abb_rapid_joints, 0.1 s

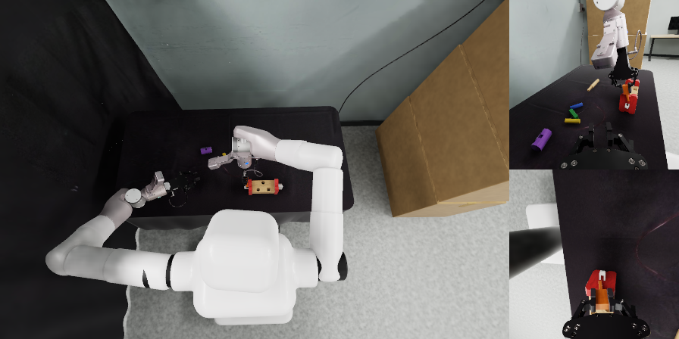R joints 102 6 -121 -77 60 52 55, 362 -2 118, -24 2 -97, 97 -1 -24, 19. L joints -53 80 96 -92 -68 -37 -43, 373 215 157, 40 -90 -17, -92 -40 -1, 19. Camera 19 -23 1189, 35 -2 -94, -4 -100 1
T_ROB_R: MoveAbsJ [102.0,6.2,-120.6,-77.0,60.4,52.4,54.7], vmax, fine, tool0;
T_ROB_R: g_MoveTo 19.2;
T_ROB_L: MoveAbsJ [-52.9,80.0,96.0,-91.7,-68.1,-37.3,-42.6], vmax, fine, tool0;
T_ROB_L: g_MoveTo 19.4;

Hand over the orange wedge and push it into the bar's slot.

T_ROB_R: MoveAbsJ [101.5,6.3,-120.9,-76.9,60.3,52.3,54.3], vmax, fine, tool0;
T_ROB_R: g_MoveTo 0.0;
T_ROB_L: g_MoveTo 20.2;
